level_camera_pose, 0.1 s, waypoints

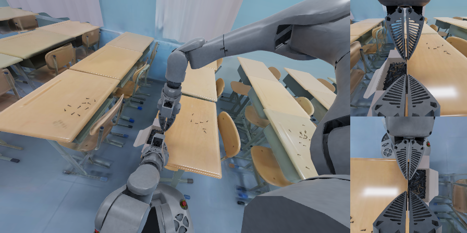R 33 517 402, -3 99 -13, -99 -1 16, 5. L 23 558 344, 14 60 79, 98 0 -18, 2. Base. Head -18 48. Camera 613, 12 72 69, 99 -17 0
R508629350497599487401499516005 L506639336514560579598500482002 B500500500 E500500

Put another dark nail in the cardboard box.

R505631350497600491402499521000 L506639336514560579598501483000 E504497
